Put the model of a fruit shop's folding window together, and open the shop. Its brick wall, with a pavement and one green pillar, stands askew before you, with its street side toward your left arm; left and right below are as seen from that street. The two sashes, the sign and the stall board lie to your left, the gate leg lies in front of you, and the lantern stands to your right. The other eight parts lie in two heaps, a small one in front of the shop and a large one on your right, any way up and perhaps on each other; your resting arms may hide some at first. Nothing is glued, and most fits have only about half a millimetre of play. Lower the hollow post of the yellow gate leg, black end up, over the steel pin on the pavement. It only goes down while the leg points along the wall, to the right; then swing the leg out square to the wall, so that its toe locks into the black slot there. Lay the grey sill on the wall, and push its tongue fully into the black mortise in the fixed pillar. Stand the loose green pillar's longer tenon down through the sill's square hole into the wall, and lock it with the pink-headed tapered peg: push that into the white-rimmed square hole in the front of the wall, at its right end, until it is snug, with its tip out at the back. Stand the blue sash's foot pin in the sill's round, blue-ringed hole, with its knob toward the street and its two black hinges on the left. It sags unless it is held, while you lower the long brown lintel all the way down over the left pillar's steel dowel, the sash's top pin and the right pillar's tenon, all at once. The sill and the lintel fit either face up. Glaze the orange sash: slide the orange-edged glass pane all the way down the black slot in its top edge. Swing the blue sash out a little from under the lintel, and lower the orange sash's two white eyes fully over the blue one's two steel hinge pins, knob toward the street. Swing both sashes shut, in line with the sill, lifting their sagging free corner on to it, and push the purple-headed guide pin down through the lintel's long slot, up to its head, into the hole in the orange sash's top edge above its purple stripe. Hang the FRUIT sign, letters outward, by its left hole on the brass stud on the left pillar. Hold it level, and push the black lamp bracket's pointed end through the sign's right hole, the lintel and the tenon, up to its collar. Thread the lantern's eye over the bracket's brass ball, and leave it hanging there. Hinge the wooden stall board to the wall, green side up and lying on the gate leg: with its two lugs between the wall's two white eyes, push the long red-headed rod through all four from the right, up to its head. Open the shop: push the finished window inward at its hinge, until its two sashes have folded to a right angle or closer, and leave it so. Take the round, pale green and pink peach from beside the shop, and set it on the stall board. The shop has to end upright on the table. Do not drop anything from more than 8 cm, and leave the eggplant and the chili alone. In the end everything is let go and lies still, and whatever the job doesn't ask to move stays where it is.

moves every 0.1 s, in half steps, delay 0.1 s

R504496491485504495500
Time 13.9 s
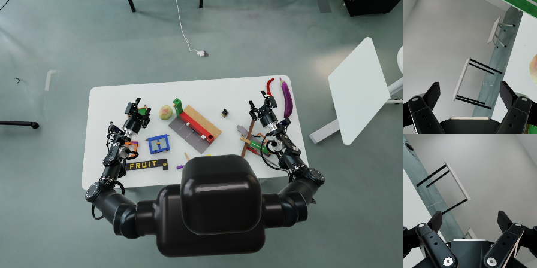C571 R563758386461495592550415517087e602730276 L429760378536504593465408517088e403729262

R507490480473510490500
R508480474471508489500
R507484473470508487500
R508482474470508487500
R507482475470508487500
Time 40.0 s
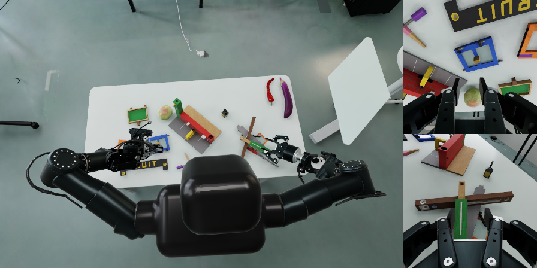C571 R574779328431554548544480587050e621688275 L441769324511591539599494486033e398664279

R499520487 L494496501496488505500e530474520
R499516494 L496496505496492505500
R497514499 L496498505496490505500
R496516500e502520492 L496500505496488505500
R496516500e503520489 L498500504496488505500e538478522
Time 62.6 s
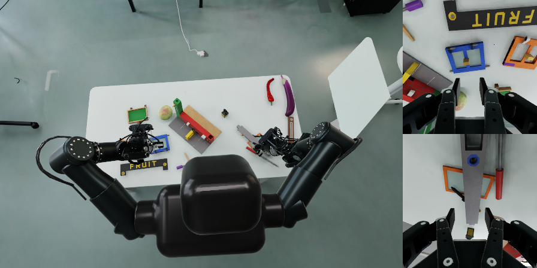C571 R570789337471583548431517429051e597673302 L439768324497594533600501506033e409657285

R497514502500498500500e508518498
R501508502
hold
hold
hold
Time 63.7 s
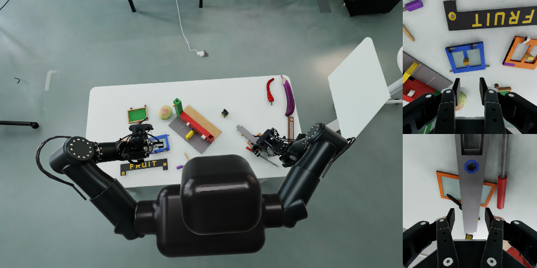C571 R568795338470583548432517429051e597680304 L439768324497594533600501506033e409657285

R498510501e509512495
R499512503
R499514503
R498512501
R500506500501500502460
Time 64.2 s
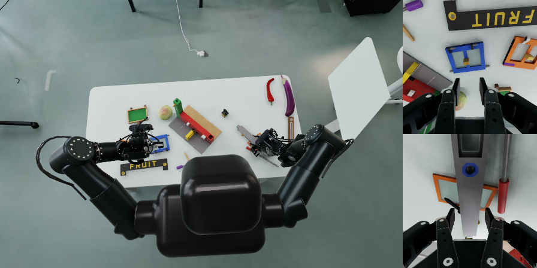C571 R568798339470583548432517429051e597683304 L439768324497594533600501506033e409657285

R500502500501500502460
R500500500500500500461
R502500499500500500469
R502500499500500500469
R500500500500500500469
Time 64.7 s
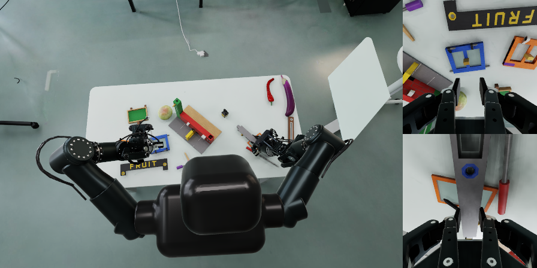C571 R568799339470582548432517429032e597684304 L439768324497594533600501506033e409657285

hold
hold
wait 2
R494476501
R488450503
R467442510500500500490
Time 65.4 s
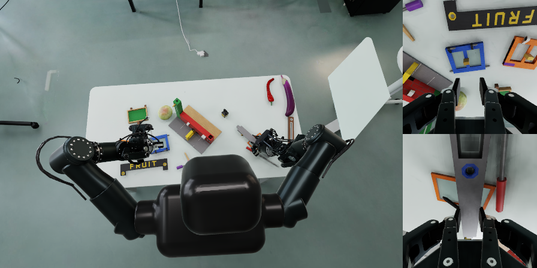C571 R567796338470583548432516428032e597682304 L439768324497594533600501506033e409657285

R448448514498500501490
R431462517498498504490
R427474517498498504490
R429480513497496502490
R429482513
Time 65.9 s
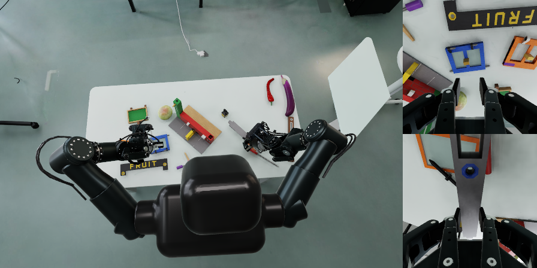C571 R555787341469583546431514429032e594674305 L439768324497594533600501506033e409657285

R427484514497498502490
R424484512495496503490e471502514
R453488511e486502508
R455490510
R442490511497500502490
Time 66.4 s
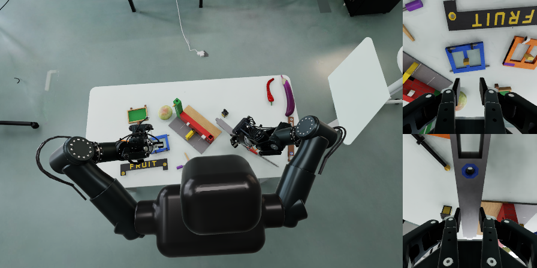C571 R538783344467585542433510427032e586673308 L439768324497594533600501506033e409657285

R423484514
R455488510
R454490508498498501490
R443488512497498502490
R424482516498496504490
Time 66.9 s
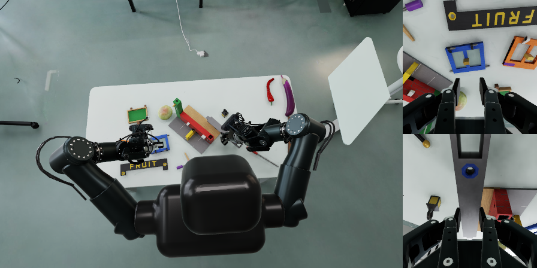C571 R525781346466585539433507426032e578673311 L439768324497594533600501506033e409657285

R457490509
R454490508498498501490
R440488512497500502490
R431484512
R441488509498498501490
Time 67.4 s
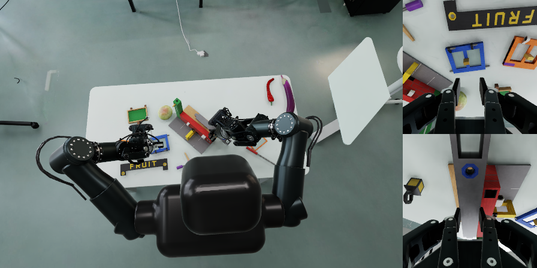C571 R510778349464586537434504425032e570674313 L439768324497594533600501506033e409657285

R448490509497498502490
R452490509e481514504
R472494507e492514502
R477502504498498501490
R478506506
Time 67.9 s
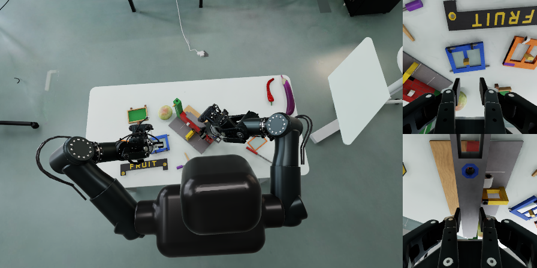C571 R500776351462586534434502425032e564676314 L439768324497594533600501506033e409657285

R477504504
R482504501
R488506500
R495512499e506522503
R496514500e508524502
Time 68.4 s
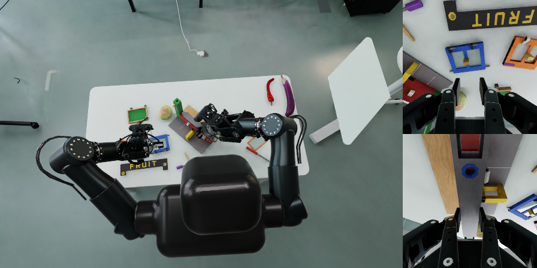C571 R496778351462586534435502424032e561678314 L439768324497594533600501506033e409657285

R497516502
R498508504
hold
hold
hold
